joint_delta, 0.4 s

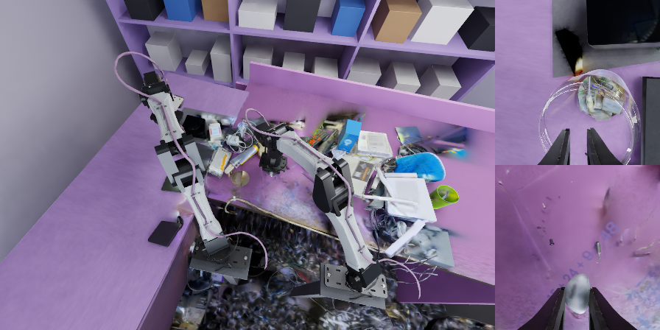R joints 44 142 128 -77 0 47, 344 98 34, -1 -2 -100, -7 -100 2, 16. L joints 36 124 125 -68 -1 39, 411 526 172, 31 23 -92, -2 -97 -25, 11. Camera -121 114 831, 52 10 -85, 18 -98 0

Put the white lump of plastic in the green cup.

R500495499503501500484 L498483511486494500499
